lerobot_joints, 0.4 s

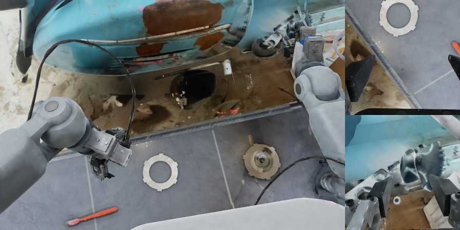R joints -51 60 13 69 38 -21 15, 626 -420 152, 77 -19 -61, -18 -98 9, 48. L joints 28 -40 35 -103 19 12 70, 328 130 185, -9 -27 -96, -85 53 -7, 89. Camera 100 29 1191, 31 -5 -95, -15 -99 0
{"right_j1.pos": -51.4, "right_j2.pos": 60.4, "right_j3.pos": 12.8, "right_j4.pos": 68.6, "right_j5.pos": 37.8, "right_j6.pos": -20.9, "right_j7.pos": 14.9, "right_grip.pos": 47, "left_j1.pos": 27.6, "left_j2.pos": -39.7, "left_j3.pos": 35.3, "left_j4.pos": -103.2, "left_j5.pos": 18.8, "left_j6.pos": 12.2, "left_j7.pos": 69.9, "left_grip.pos": 88}

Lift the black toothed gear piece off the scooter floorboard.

{"right_j1.pos": -51.2, "right_j2.pos": 60.4, "right_j3.pos": 13.0, "right_j4.pos": 68.7, "right_j5.pos": 37.9, "right_j6.pos": -20.6, "right_j7.pos": 15.0, "right_grip.pos": 48, "left_j1.pos": 27.6, "left_j2.pos": -39.7, "left_j3.pos": 35.3, "left_j4.pos": -103.2, "left_j5.pos": 18.8, "left_j6.pos": 12.2, "left_j7.pos": 69.9, "left_grip.pos": 88}
